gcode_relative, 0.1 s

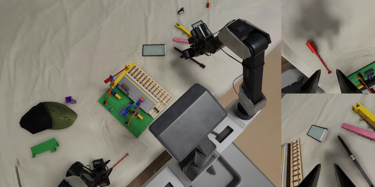R 357 -334 94, 35 27 -90, -24 -90 -36, 26. L 202 307 70, -2 -43 -90, 90 -41 18, 33. Camera 207 104 1060, 15 -14 -98, -67 -74 0

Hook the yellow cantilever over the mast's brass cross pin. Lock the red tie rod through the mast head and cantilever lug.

T1 G91 G1 X2.3 Y-9.9 Z-1.6 A-2.1 B-2.3 C1.6 S26.3
T2 G91 G1 X-1.6 Y4.8 Z-0.5 A-2.5 B0.9 C0.8 S33.3
